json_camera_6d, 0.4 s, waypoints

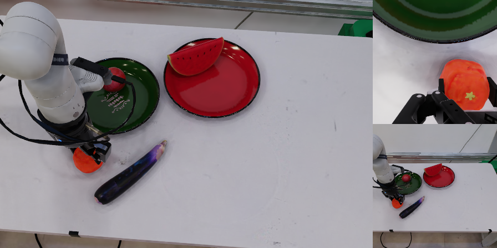R -222 70 845, -1 47 88, 92 35 -18, 56. Camera 813, 0 -47 -88
{"arm": {"position": [-0.222, 0.070, 0.845], "rotation": [0.398, -0.805, 0.439, 0.917, 0.355, -0.182], "gripper": 0.056}}

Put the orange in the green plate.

{"arm": {"position": [-0.205, 0.005, 0.820], "rotation": [0.399, -0.808, 0.433, 0.917, 0.355, -0.184], "gripper": 0.015}}
